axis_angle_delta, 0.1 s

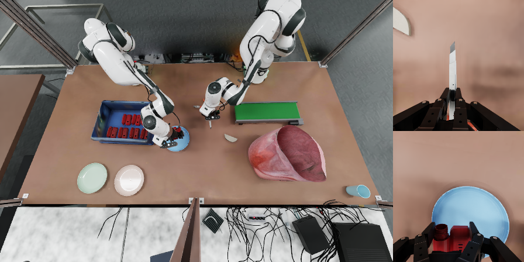R 574 -123 99, -5 22 -98, 20 -95 -22, 64. L 407 108 82, 1 -1 -100, 8 -100 1, 14. Camera 869 24 1056, -34 -1 -94, 0 100 -2

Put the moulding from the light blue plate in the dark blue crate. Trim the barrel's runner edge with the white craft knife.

right position: -6.2 2.1 7.2; rotation: 0.52 0.23 0.82 17.4; gripper: 2.4
left position: -1.9 -1.2 7.2; rotation: 0.04 0.02 -1.00 23.6; gripper: 0.0
